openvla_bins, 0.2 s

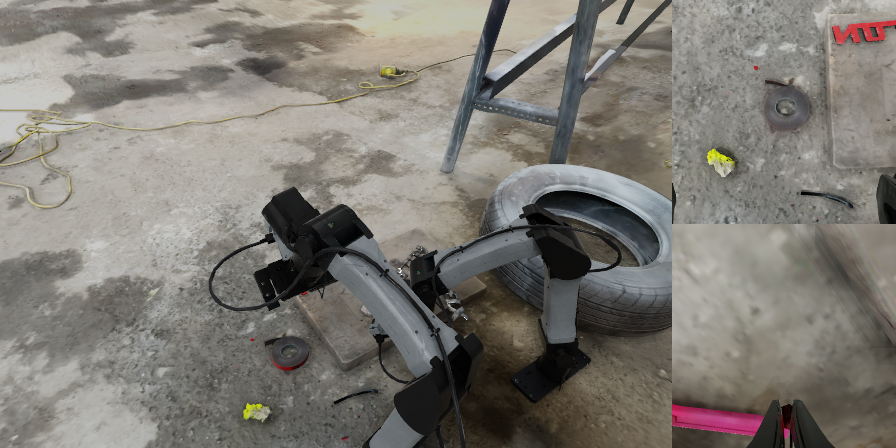R 177 294 1038, 2 78 63, 12 -62 77, 7. L -77 113 827, -26 40 88, 86 -32 40, 98. Camera 916, 0 -78 -63

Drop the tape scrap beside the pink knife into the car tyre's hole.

128 128 127 128 128 128 7 128 128 128 128 128 128 255
